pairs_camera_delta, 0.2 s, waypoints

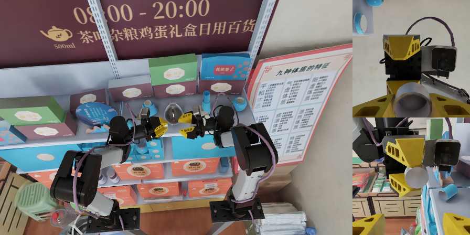R 22 34 848, -100 6 -3, -7 -81 58, 48. L -47 31 835, 96 -25 14, -4 -60 -80, 27. Camera 867, -3 -57 -82

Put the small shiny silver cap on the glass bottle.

R: position x=+0 y=+0 z=+0 grip=-1 | L: position x=+0 y=+0 z=-3 rotation rx=+0.8 ry=+0.3 rz=+0.4 grip=-27
